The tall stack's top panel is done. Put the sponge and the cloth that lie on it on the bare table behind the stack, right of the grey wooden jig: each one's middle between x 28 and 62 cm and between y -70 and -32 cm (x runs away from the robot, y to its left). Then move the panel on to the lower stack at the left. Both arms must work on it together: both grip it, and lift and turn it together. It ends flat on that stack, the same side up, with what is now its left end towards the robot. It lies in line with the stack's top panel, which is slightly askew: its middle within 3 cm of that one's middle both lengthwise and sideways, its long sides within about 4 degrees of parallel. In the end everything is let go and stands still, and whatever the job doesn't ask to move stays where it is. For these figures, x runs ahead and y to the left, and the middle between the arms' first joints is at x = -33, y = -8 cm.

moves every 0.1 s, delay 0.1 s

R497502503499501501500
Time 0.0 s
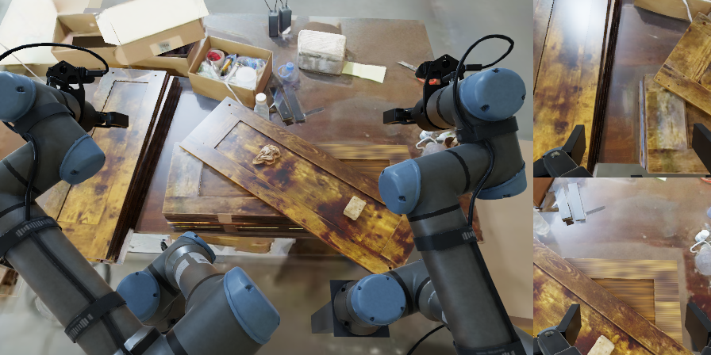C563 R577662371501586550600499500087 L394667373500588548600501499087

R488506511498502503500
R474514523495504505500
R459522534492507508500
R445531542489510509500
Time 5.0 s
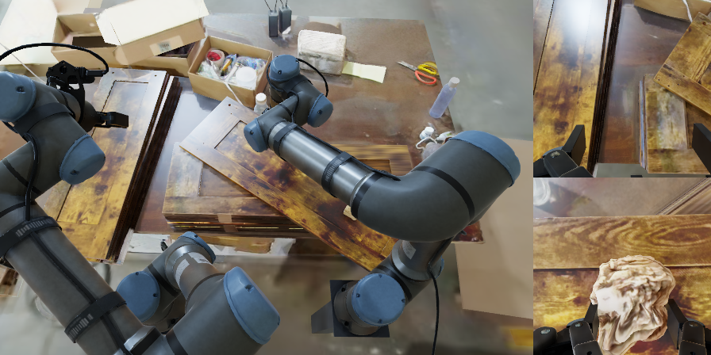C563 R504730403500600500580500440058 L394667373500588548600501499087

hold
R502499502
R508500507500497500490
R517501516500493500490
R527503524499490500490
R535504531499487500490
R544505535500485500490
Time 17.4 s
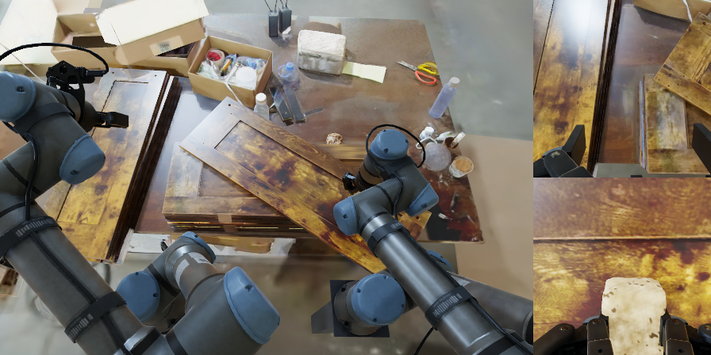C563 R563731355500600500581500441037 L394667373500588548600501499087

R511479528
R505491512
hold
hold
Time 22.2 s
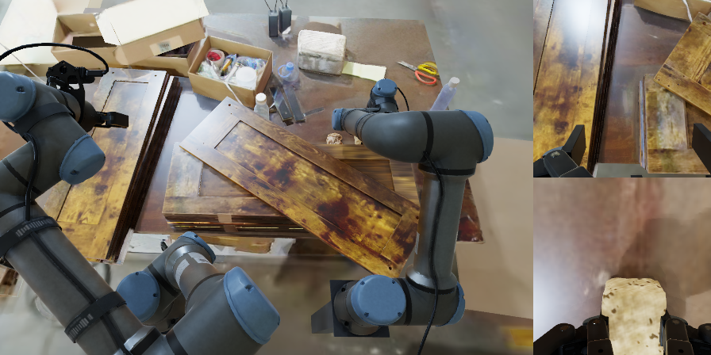C563 R592795444500600500499500400037 L394667373500588548600501499087

hold
R500499500500500500516
R500499500500500500516
R500489500500500500540
R500479500500500500540
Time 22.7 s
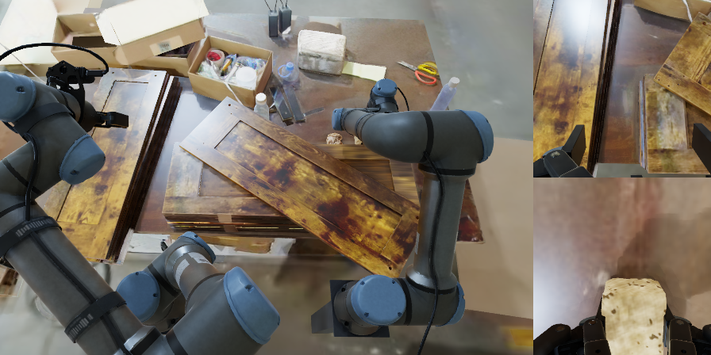C563 R592793444500600499499499400061 L394667373500588548600501499087

R500461500500500500533
R500451501501500500520
R500443501501500500508
R500444501
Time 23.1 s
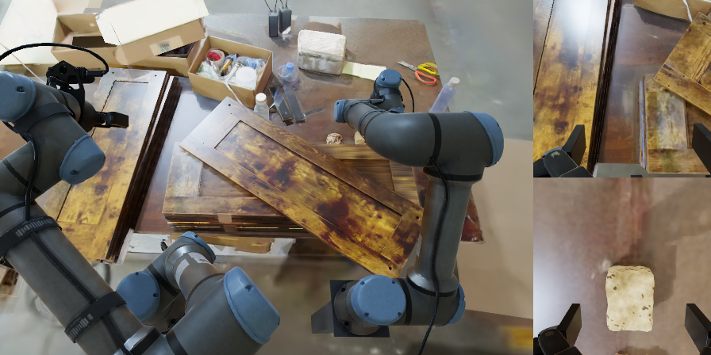C563 R592779444500600500499500400087 L394667373500588548600501499087

R500444501
R500444501
R500443501
R500443501
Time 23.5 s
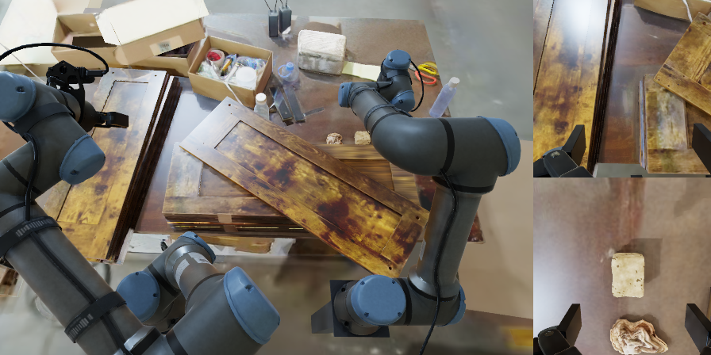C563 R592759444500600500499500400087 L394667373500588548600501499087

R500443501
R500444500
R492449491
R484454481
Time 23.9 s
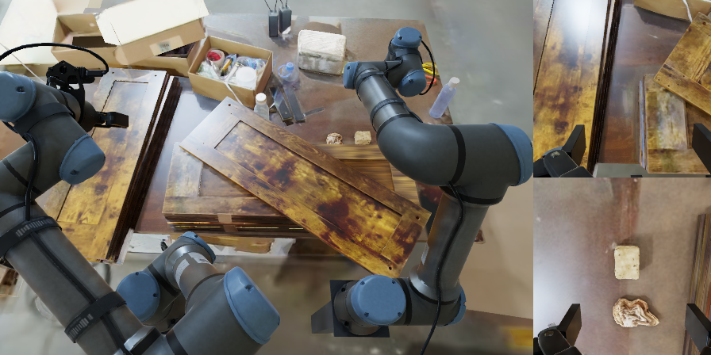C563 R592739444500600500499500400087 L394667373500588548600501499087

R486472483
R494488492
hold
hold
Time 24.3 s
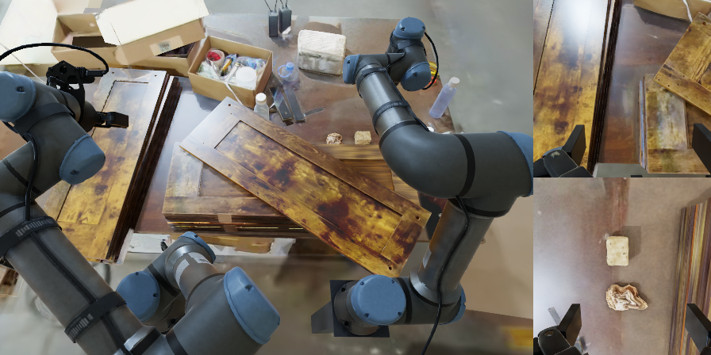C563 R588732439500600500499500400087 L394667373500588548600501499087

hold
R497501499
R488501496499501500500
R475502491498503499500
R462501486496505499500
R452503480495506499500
R443503474495507499500
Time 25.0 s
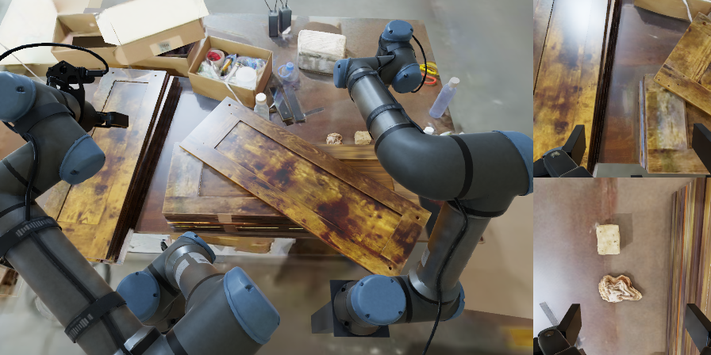C563 R575734433501600495492495400087 L394667373500588548600501499087

R436504466494508497500
R432504459494509496500
R431505452493510495500
R432506446494510494500
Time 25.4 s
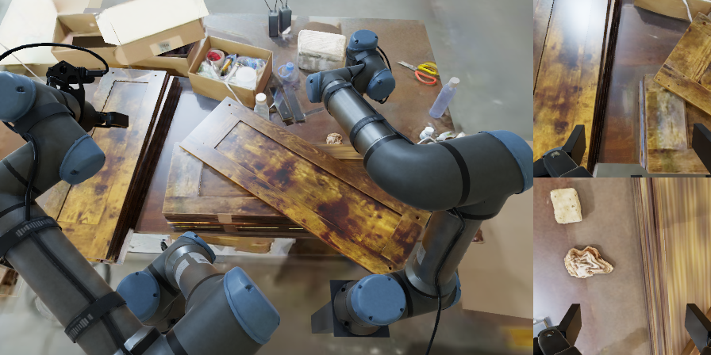C563 R551736417505599487480488403087 L394667373500588548600501499087

R435507440494511492500
R440507436494511491500
R447507432495511490500
R454507430496511489500
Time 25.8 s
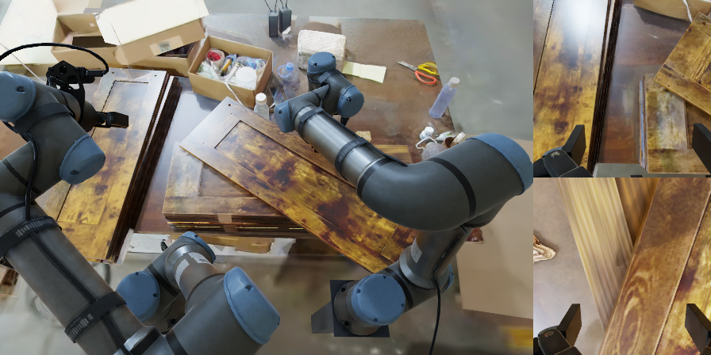C563 R531738393514597479466485407087 L394667373500588548600501499087

R461508429498510488500
R469508431499510487500
R477508434500509487500
R484507438501509488500
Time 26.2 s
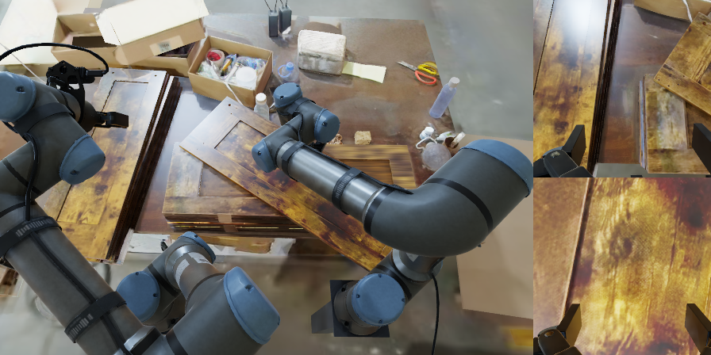C563 R521741370525594476454490412087 L394667373500588548600501499087

R489507443502508488500
R494506449503507489500
R498506456503506490500
R501505463503505491500
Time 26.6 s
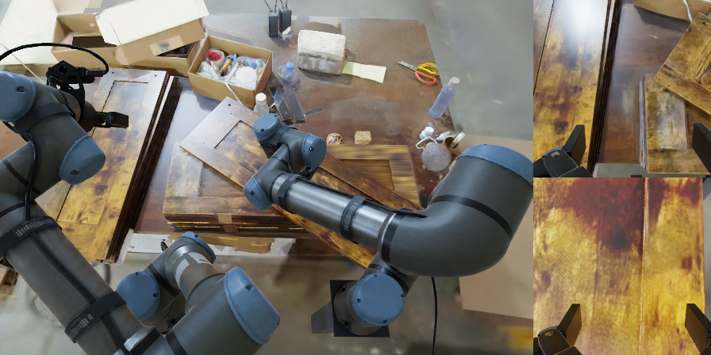C563 R519744351536590476445500416087 L394667373500588548600501499087

R502504471503504493500
R503503479502503495500
R502502488502502497500
R501501494
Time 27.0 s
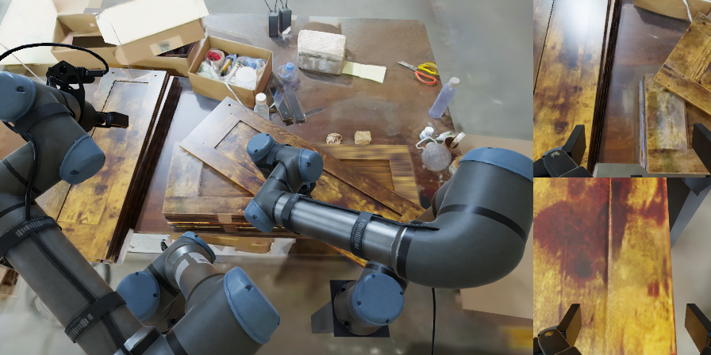C563 R521745342542588478442507419087 L394667373500588548600501499087

hold
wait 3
L501500503500502500500
L506502510499508501500
L513505522497516501500
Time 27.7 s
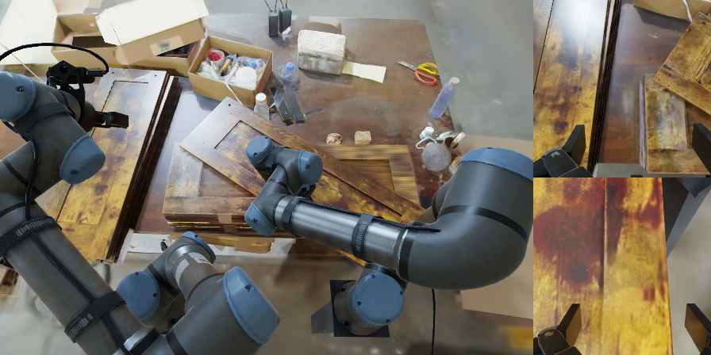C563 R521745342542588478441508419087 L394667374501588547600501496087

L522509534496525502500
L532514545495532503500
L545521553495539503500
L559530559494544503500
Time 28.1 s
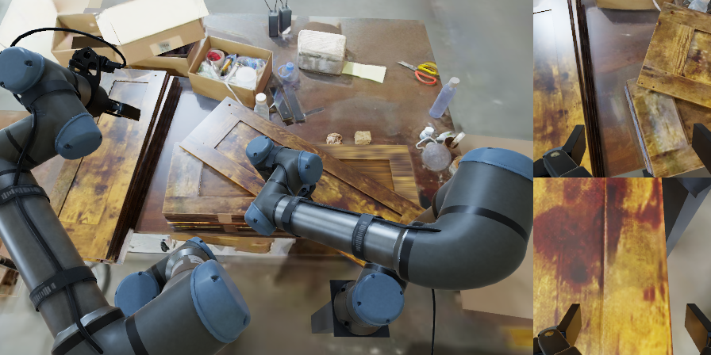C563 R521745342542588478441508419087 L407673392517591537589502454087

L573540561494549503500
L589550559495552503500
L603560553496554502500
L615569543496554501500
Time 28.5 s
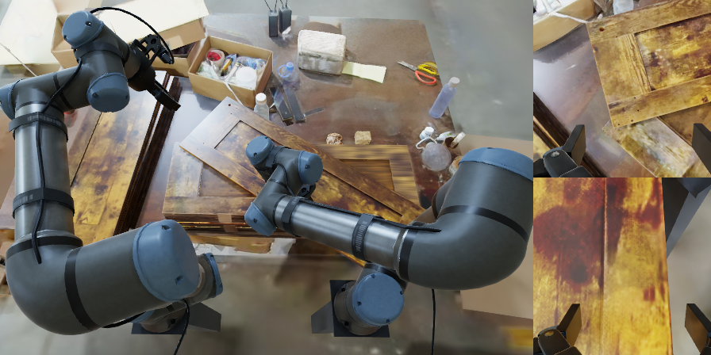C563 R521745342542588478441508419087 L439692414532594514542500409087

L623576530496553501500
L627581514496551500500
L624583499497549499500
L615582486497544499500
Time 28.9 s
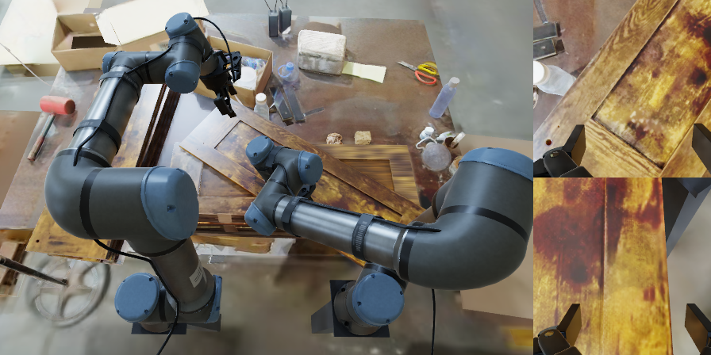C563 R521745342542588478441508419087 L483721420533594488479495402087

L602575478497539499500
L584565474497531499500
L562549476498524498500
L538531483499514499500
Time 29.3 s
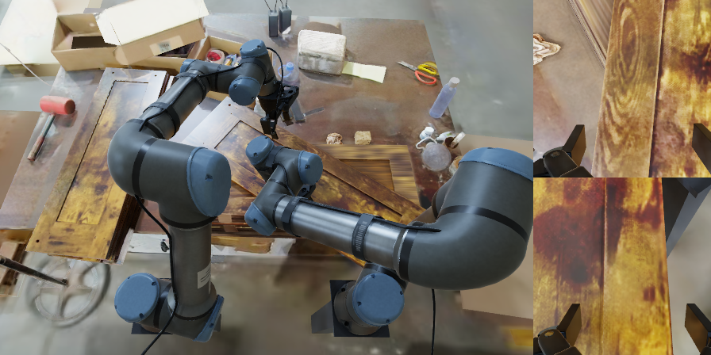C563 R521745342542588478441508419087 L512743412527593474445493417087

L517513493500507500500
L505504499
hold
hold
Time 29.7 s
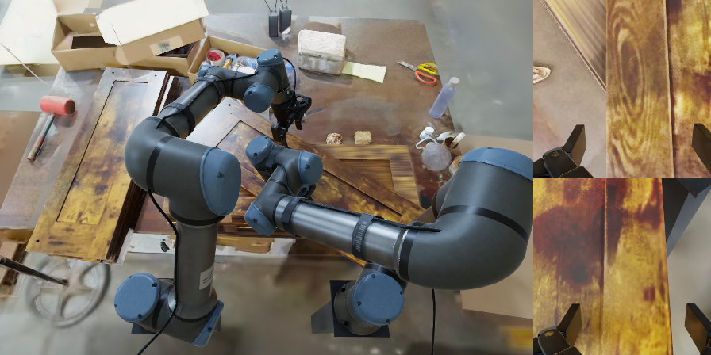C563 R521745342542588478441508419087 L515745411526593473442493419087

hold
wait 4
R499501500500500500490 L499501500500500500490
R498501500500500500490 L498501500500500500490
R497502500500500500490 L497502500500500500491
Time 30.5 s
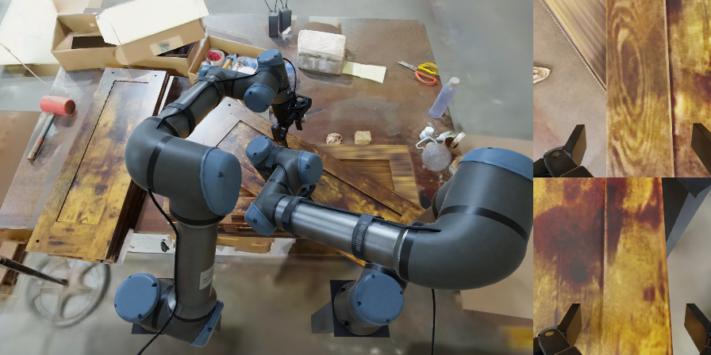C563 R520745342542588478442508419077 L515745411526593473441493419077

R497502500 L497502499
R497502500 L497502500
R498502500 L498502500500500500496
R499502500 L498502501
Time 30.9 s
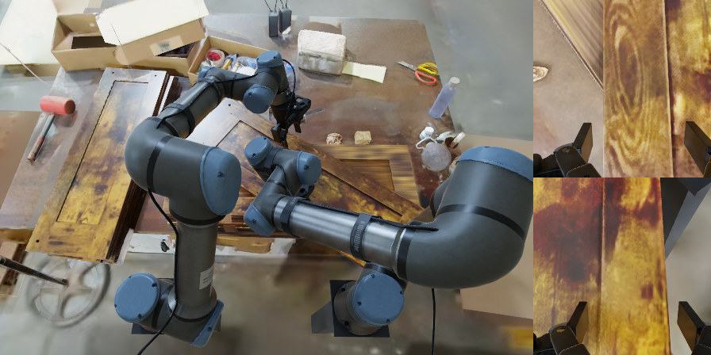C563 R520746342542588478442508419077 L514746411526593473441493419077

R500503500 L499503500
R500503500 L499503500
R500503500 L499503500
R500503500500500500490 L499503500499499500494
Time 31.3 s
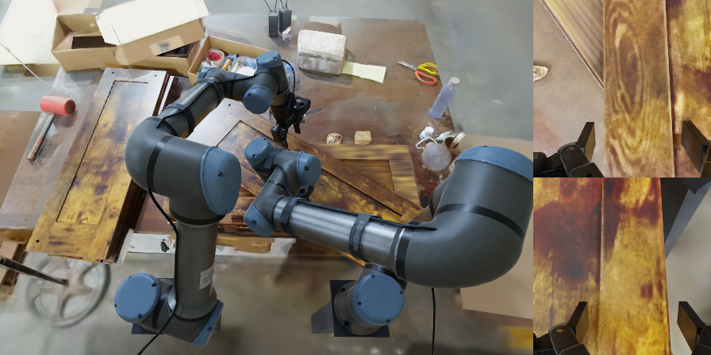C563 R520746342542588478442508419077 L514747411526593473441493419073

R500503500500500500490 L499504499499499500494
R500503500500500500491 L499504499499499500495
R500502500 L499502500
hold
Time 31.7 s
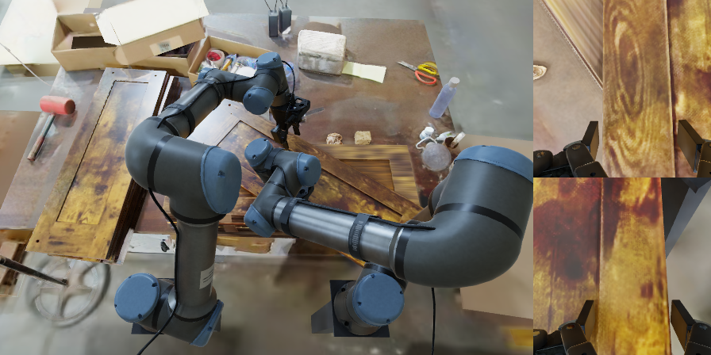C563 R520747342542588478442508419067 L514748411526592472442492419067

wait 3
R499501500 L500500500
R500502500 L500501500
hold
R500502500 L500502500
